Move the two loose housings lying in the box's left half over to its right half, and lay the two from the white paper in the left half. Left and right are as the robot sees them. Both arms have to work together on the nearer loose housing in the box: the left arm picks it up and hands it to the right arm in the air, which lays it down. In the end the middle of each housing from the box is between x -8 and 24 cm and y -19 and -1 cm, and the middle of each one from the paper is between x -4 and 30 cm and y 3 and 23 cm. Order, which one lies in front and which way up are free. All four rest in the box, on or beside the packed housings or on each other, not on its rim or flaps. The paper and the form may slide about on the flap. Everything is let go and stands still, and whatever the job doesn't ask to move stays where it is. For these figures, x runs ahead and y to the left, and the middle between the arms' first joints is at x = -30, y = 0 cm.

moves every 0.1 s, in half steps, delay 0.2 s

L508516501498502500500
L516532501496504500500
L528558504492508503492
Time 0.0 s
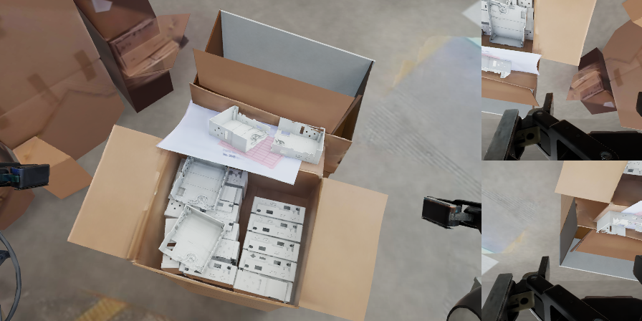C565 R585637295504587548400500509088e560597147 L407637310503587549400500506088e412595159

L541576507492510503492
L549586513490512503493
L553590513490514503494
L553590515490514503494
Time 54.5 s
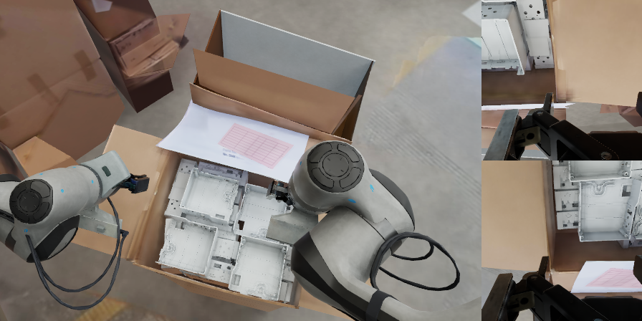C565 R531687310503599517404499527088e587572209 L428707337512586550403499525088e412572239

R513504479
R509502481
R505500484
R499498490
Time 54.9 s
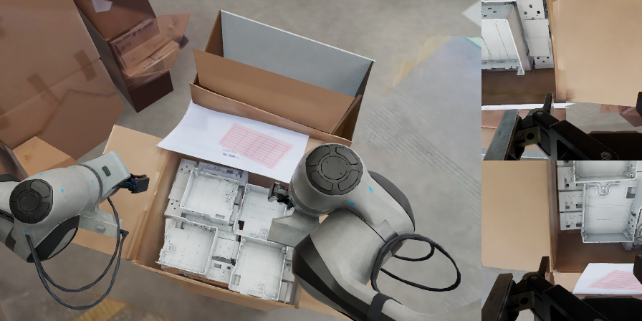C565 R533688309505598517403501525088e588572209 L428707337512586550403499525088e412572239

R496498494
R494498498
R496500502
R498502504
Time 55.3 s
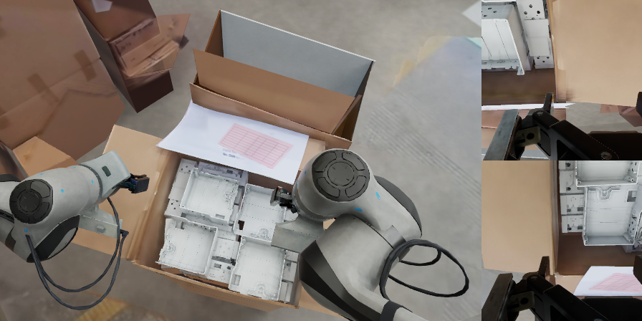C565 R533687307504599517403499525088e591573207 L428707337512586550403499525088e412572239

R500502504
R502502506
R502502506
R502502506
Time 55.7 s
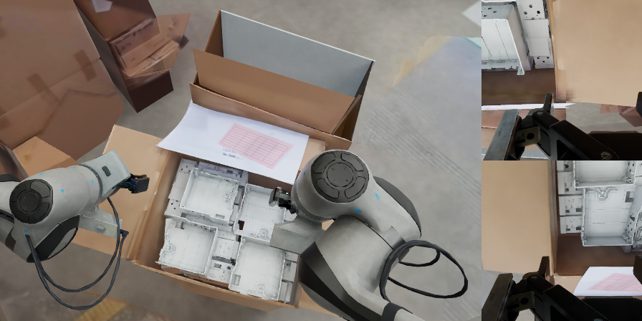C565 R533688307504599516403499525088e591573207 L428707337512586550403499525088e412572239

R502502506
R502502506
R502502506
R502502506
R502502506
R500500506
R500498506
R500498504
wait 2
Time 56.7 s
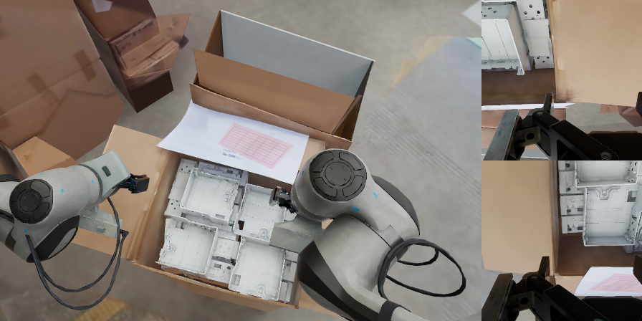C565 R533688307504599516403500526088e591573208 L428707337512586550403499525088e412572239

hold
hold
hold
hold
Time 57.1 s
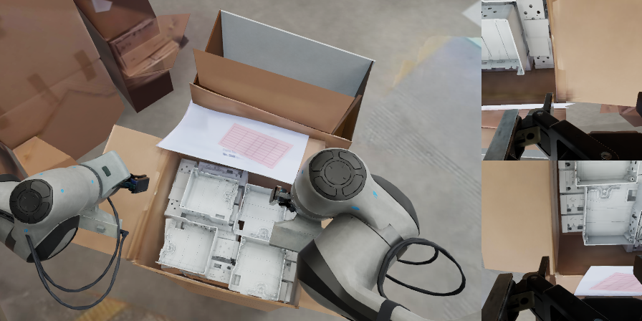C565 R533688308504599516403500526088e591573208 L428707337512586550403499525088e412572239

done
